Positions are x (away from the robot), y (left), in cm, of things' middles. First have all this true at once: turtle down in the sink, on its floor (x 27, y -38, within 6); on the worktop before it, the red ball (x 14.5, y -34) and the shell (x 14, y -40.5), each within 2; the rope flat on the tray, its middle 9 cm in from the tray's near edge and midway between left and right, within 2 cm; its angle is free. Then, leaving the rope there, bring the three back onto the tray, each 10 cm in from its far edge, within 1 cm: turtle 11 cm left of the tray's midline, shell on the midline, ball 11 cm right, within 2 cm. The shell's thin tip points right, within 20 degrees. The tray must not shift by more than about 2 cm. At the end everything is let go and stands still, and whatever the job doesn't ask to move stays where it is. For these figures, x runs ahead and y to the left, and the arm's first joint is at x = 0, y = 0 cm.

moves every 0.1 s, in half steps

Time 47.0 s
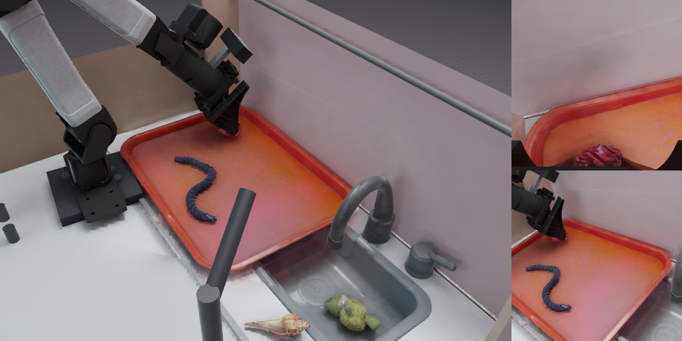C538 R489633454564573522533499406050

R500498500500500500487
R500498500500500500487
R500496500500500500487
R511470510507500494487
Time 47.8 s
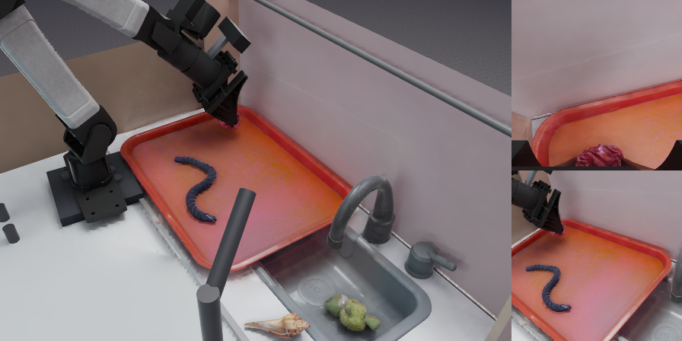C538 R489626453565572522532500405046

R532406456510528489490
R529426437506534492490
R529438430506534490490
R526454425504534491490
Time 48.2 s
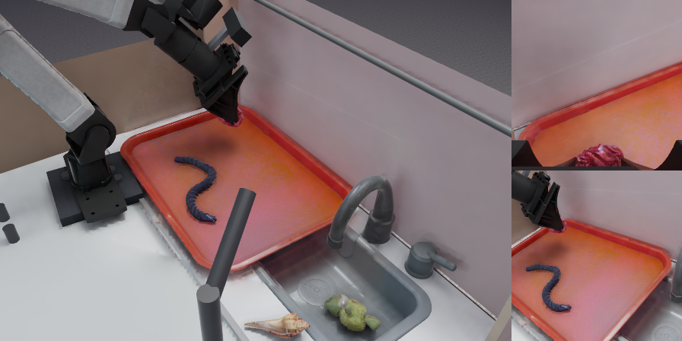C538 R490619442568572513517501402046

R520466420502534493490
R514480420499532496490
R507492417498530499490
R507498416498528501490
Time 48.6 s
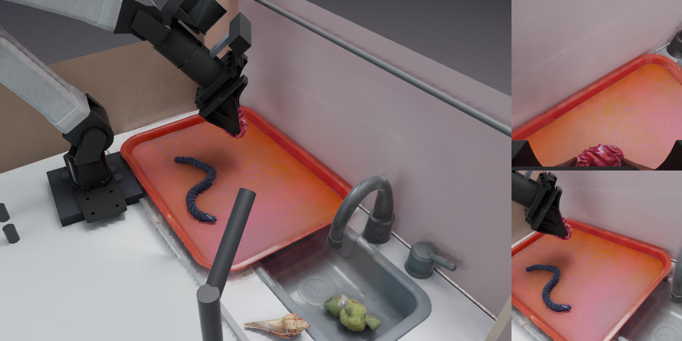C538 R493616429570571500498501400045

R504502412498528501490
R502506413499526502490
R501506417499524504490
R506502420499522502490
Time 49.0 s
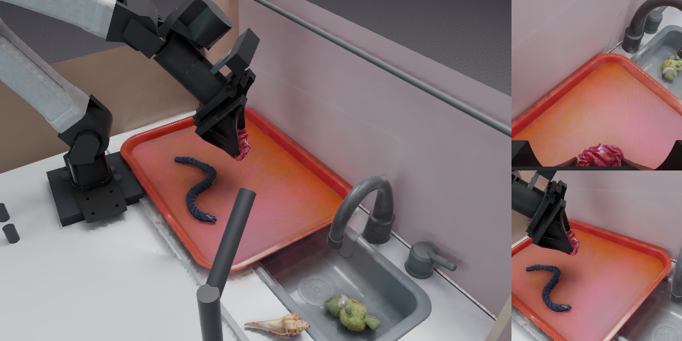C538 R494617413568572486480500402045

R511498423499520502490
R517492423500520500490
R525484423499520496490
R529476422500520494490
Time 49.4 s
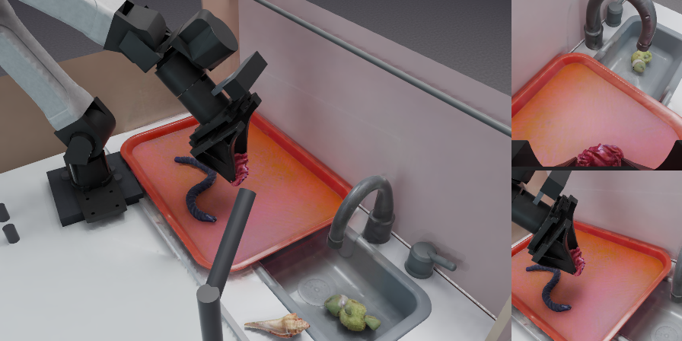C538 R494619399563574476465499406045

R531472420500520492490
R534468417497522490490
R534470415498522492490
R533472413498522492490
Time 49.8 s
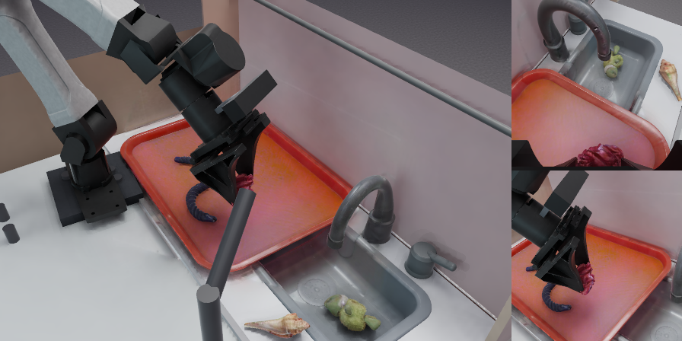C538 R496619386558574467452499412045

R532472411498524492490
R531474411496524493490
R530476409496524493490
R529482406496526493490
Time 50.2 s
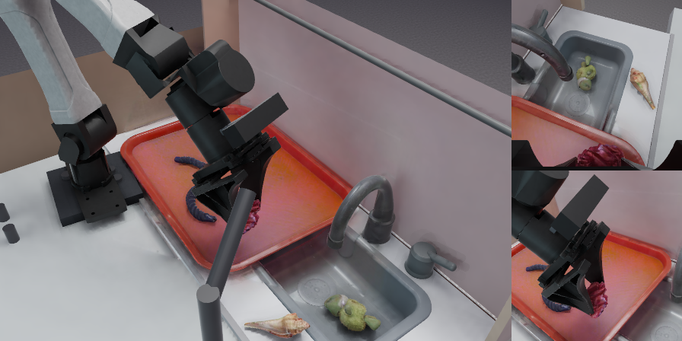C538 R498620372553574459440499420045

R529486404497528495490
R526498409497528495490
R525506413497528495490
R519500437497522495490
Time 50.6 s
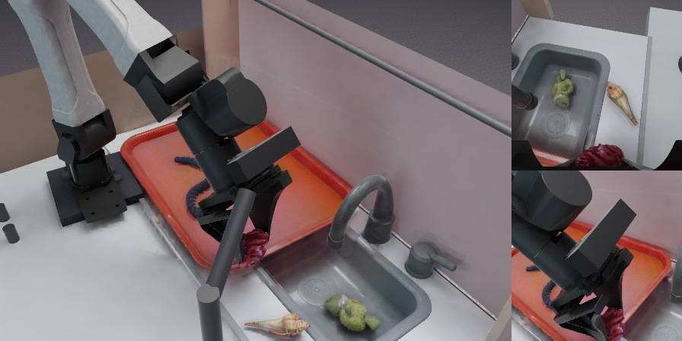C538 R500623360548575454431500428045

R514508451497520495490
R516510457497520495490
R510518458497520497490
R505514465498518499490
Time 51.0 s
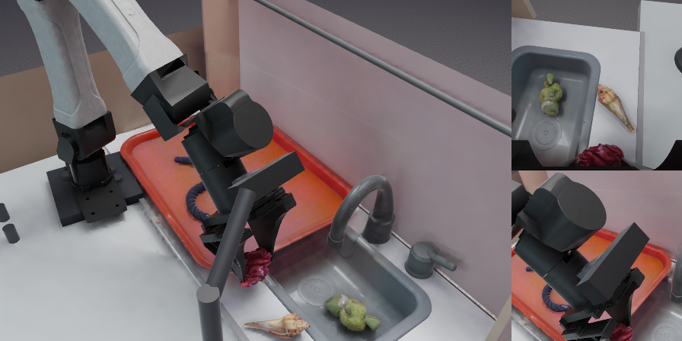C538 R501628356545575451426500432045

R507508471495514497490
R504508476495514497490
R501514481498512499490
R496520485498512501490
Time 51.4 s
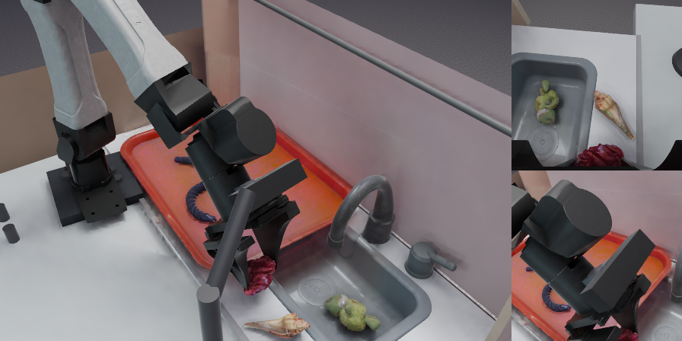C538 R502629354545573449424501434045

R493522487501512502490
R489526490501512502490
R487528491501512502490
R487524491501510504490
